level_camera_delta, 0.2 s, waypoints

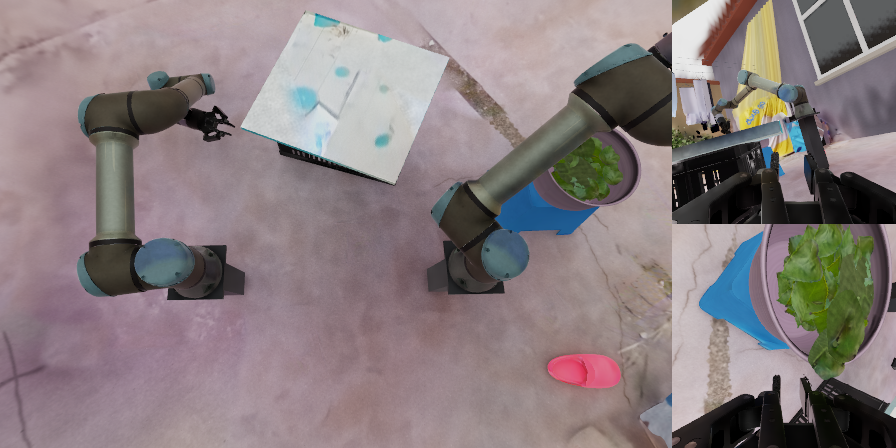R 843 1013 675, -43 87 -24, -70 -49 -52, 22. L -395 1183 666, 89 -22 -40, -34 27 -90, 29. Camera 1465, 0 97 25, 100 0 0

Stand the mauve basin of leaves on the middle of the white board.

R514499489502497496499 L500500500500500500501
